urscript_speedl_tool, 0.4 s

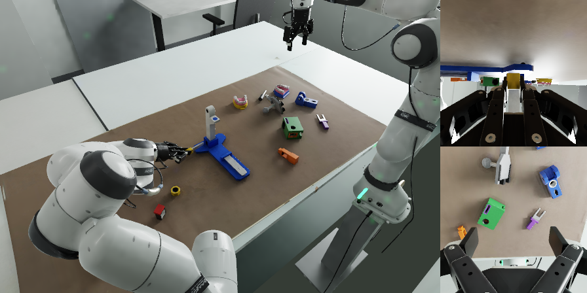R 333 519 1130, 9 99 -7, 82 -3 57, 87. L -139 820 797, 71 49 51, -60 4 80, 19. Camera 868, 0 70 71, 100 0 0

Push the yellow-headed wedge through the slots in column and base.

speedl(in_tool([0.000, 0.000, 0.000, 0.00, 0.00, 0.00]), a=5) # right
rq_move(1) # right
speedl(in_tool([0.001, 0.000, 0.006, -0.01, 0.00, -0.01]), a=5) # left
rq_move(254) # left
